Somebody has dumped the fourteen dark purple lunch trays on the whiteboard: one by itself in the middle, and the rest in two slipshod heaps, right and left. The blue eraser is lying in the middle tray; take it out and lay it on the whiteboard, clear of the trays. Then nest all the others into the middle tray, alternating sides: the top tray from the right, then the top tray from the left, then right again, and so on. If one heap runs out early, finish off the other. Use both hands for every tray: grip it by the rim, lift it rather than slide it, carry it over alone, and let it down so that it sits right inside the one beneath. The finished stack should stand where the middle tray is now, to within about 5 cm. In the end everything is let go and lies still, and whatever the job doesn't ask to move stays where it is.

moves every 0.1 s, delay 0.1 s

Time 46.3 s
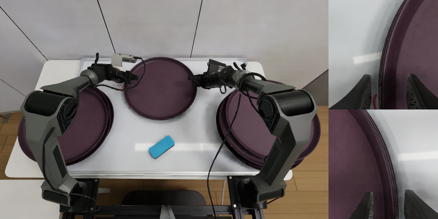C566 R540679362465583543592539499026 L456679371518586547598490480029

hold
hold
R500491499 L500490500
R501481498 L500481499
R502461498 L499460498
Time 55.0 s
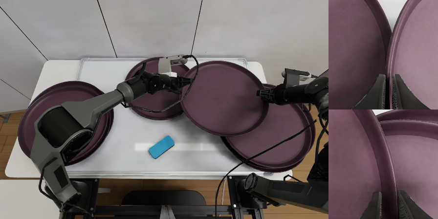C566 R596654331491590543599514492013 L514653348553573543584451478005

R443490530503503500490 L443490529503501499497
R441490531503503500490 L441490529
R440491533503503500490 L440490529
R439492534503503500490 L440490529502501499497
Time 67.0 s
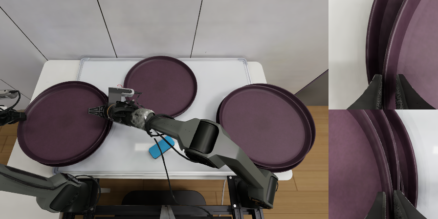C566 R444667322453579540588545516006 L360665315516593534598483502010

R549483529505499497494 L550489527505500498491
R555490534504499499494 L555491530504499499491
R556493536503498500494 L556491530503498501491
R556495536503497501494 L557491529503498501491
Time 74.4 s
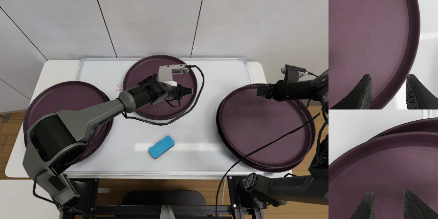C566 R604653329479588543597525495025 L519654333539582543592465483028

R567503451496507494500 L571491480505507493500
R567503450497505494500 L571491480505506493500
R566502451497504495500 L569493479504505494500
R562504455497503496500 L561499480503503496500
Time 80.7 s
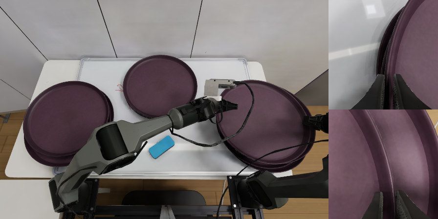C566 R635658305489591541597519485011 L553657326548576545588461473006

R446492532504502500490 L447492534503501499496
R444493533503502499490 L445493537503502499495
R445492533503503499490 L446492537503502498495
R446491532503503499490 L447492536503502498495
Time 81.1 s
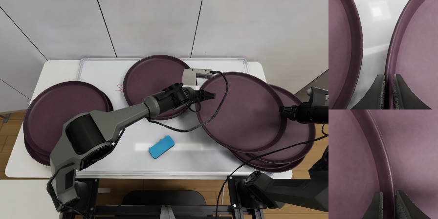C566 R615657314488590542597521484010 L533656336547576545588463471006

R451492530503504499490 L451492533503502498495
R454492528503504499491 L454492532502502498495
R456491528503504499491 L456492532502502498495
R456491528503504499491 L456491532503502498495
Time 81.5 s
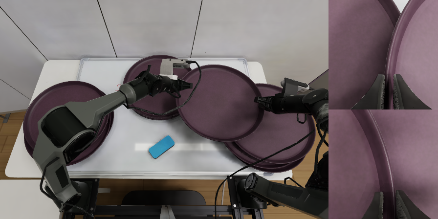C566 R596657323488590542596521483010 L515656347548576544588463469006

R454490529504504499491 L454491532502502498495
R452490531504504499491 L452491532502502498495
R451490533504504499491 L450491532502502498495
R449490535503504499491 L449491533
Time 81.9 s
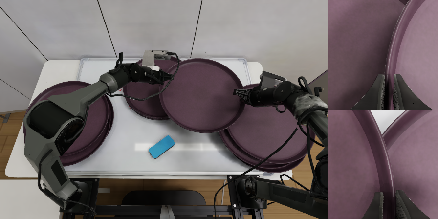C566 R576657331490590542596520479010 L496656358550575543586463465006

R447491536503504500491 L446491534501501498495
R446491537504504500491 L445491536501502499495
R445491538504504500491 L444490537
R444491538503504500491 L444491536501502498495
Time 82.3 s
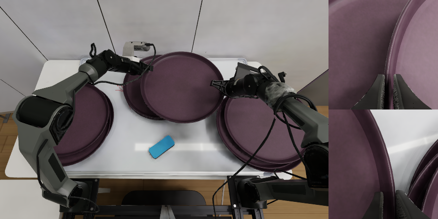C566 R559657339491590542595520478010 L479656368550575543586463464006

R451496535503503500491 L449497531
R458502531502503500491 L456503526
R472514524502503500491 L470513519
R482522520502502500491 L480521514500501498495
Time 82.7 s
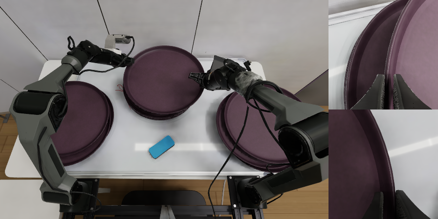C566 R541659347492590543595520476010 L462658377551575542585463463006

R493529515503502500491 L491528509
R499532514504502500491 L497530507
R502527512504502500491 L500524505
R503520511503501500491 L501518503
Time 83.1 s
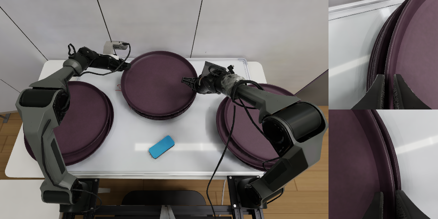C566 R537670349492590542595520476010 L458670380551575542585463462006

R504509510 L500507503
R505501510503501500491 L500498503
R504496510503501500491 L500494503
R504496509503501500491 L501494503
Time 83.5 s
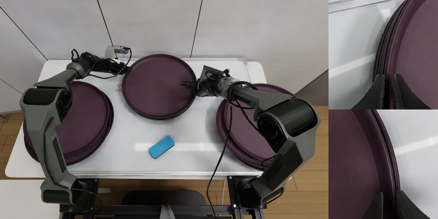C566 R537675349492590543595519476010 L458675380551575542585463462006

R504496509 L501494502
R505496509 L500494502
R503497508 L500495502
R503497507 L500495501
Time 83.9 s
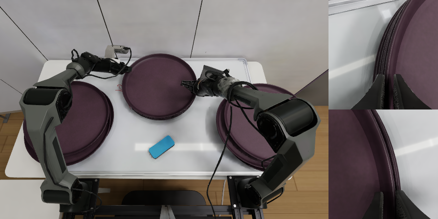C566 R537675350492590544595520476010 L458674380551575543585464462006

R503497506 L501496501
R503497504 L501497499
R503498503 L501498499
R503499502 L501500498
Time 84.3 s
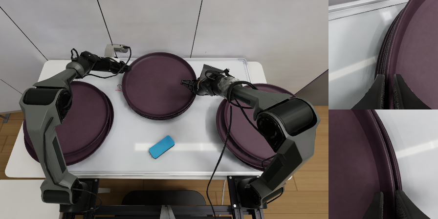C566 R537674351492589545595520477010 L458673381551574544585464461006

R502499501 L501499498
hold
hold
hold
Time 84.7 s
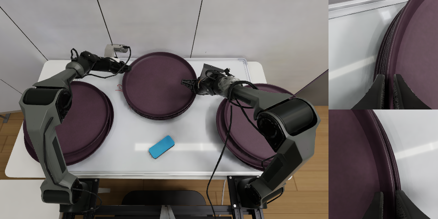C566 R537674351492589545596519478010 L458673381552574543585463462006

hold
R501501499499502501520 L501500499499500500520
R501501499499502501520 L501500500499500500520
R499501499499501500514 L500499501500499500514
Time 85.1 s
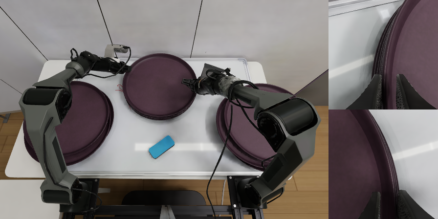C566 R538674352493589546595520475021 L459673380553574541584462461017

R495502495 L497501504500497500500
R496503495499497499500 L495503505500496500500
R497503495499497499500 L495503504500497500500
R496503496 L496503503
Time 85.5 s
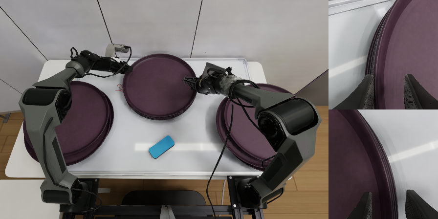C566 R539673353493589546594521474028 L459672379554574540583462459025

R497503496 L496503503
R498502497 L497503503
R500502498 L498503502
L498503501
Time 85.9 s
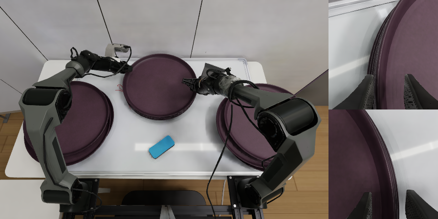C566 R538674352493589545595520475028 L459672380553574541584462460025

L499502500
hold
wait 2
R500491499 L498491498
R500482497 L496482496
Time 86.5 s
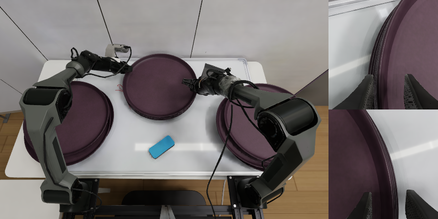C566 R538674352493589545595520476028 L459673380553574541584462461025

R493475493 L487475490
R486470491 L478470485500500501500
R465475487501499502500 L460477473499499502500
R449481485501499503500 L447487464498499503500
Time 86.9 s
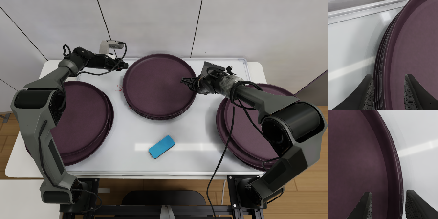C566 R535668349492589545595520477028 L453666379551574544585463462025

R436488483502497505500 L436497459497498505500
R432492483502495506500 L432500457497498506500
R431496484503494507495 L431501456496497507500
R431498484503493507495 L431501456496496508500
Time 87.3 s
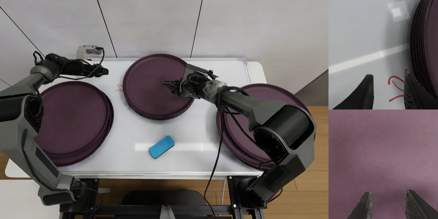C566 R514664343485588545595526482027 L431663367545577545589466469025

R430497485504492509500 L432501456496496508500
R428495486505491510500 L432501455495495509500
R427494486505491510500 L433501455495495509500
R426494486505491511500 L433501455495495509500
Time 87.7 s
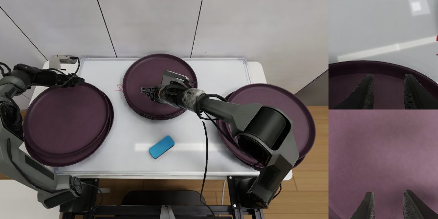C566 R491664336473585546593535491024 L406663354533583545594474478025

R426494485505491510500 L433501455495496508500
R426493485505491510500 L434501455495496507500
R427494485504492509500 L434501454495497507500
R428495485504493508500 L434500455496498506500
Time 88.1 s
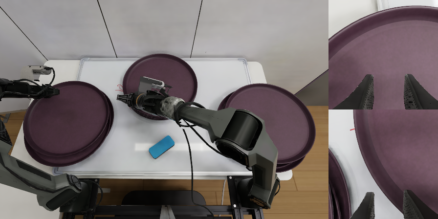C566 R467664330459579545589545502024 L381664341522587544598482488025

R435503486503495506500 L438500460497499505500
R443511487502497504500 L443503463497500503500
R464518492 L461509472497501501500
R481520497 L476513480498503500500
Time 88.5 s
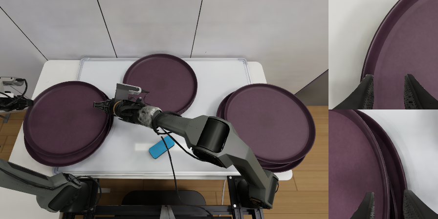C566 R443668324450575544585552510024 L356664327513589544599488494025

R493512501 L492510489498504499500
R497503504 L500506494498504499500
R498497503 L504502497499503498500
R498495503 L505501497499502498500
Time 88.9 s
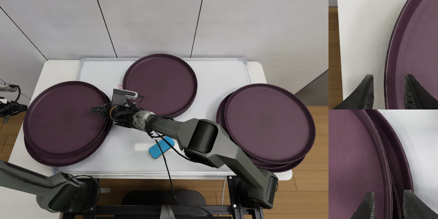C566 R442672324451575544586551509024 L353666325513589543599489493025

R499495503 L505501497
R499496503 L505501498
R499497502 L504501498
R499498501 L503501499
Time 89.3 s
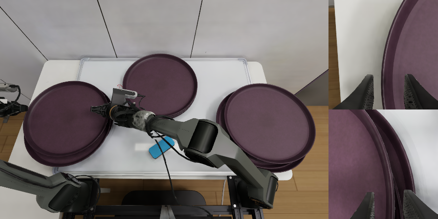C566 R442672324451575545586551509024 L354666324515589542599487492025

hold
hold
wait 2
R498506501 L500506501
R497510502 L500511502
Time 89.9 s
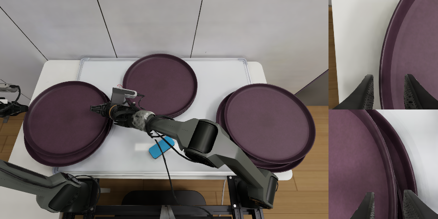C566 R441671325451574545585551509024 L355666324515590542599487491025

R497512503 L500513502
R497510503 L500511503
R497507503 L500510503
R497505504 L500509505
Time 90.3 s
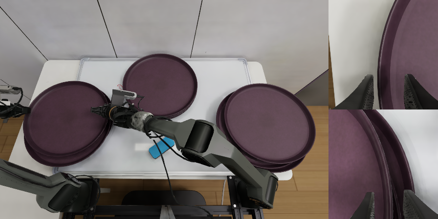C566 R441675325452575545586550509024 L355670324517590540598486490025

R497505504 L501510505
R496506504 L501510505
R496505504 L501509505
R497502504 L500506505
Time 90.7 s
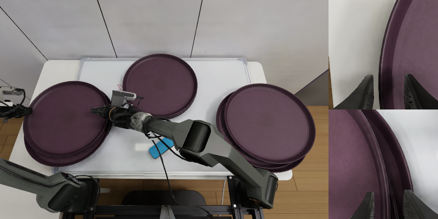C566 R440678325452576545586549509024 L355672324517590540599486490025

R498500504 L501504504
R498498504501499502490 L501502503501499500494
R498497503501499502490 L501501503501499500494
R499498504501499502495 L500501503
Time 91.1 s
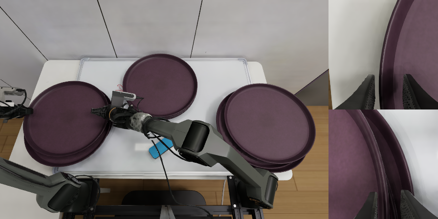C566 R440679325452575545586550509017 L355673325517590541599486490021

R499498504 L500501503
R500499502 L500501502
hold
R502501501500500500485 L500501501500499500481
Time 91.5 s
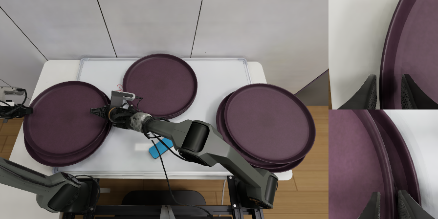C566 R439678325450574545585551510015 L355674325517590541599486491020

R501500501500500500485 L501501501500500500481
R500499501500500500495 L502500500500500500492
R500499500501500499495 L501500500500500500492
R500499500501500499495 L501500500500500500492
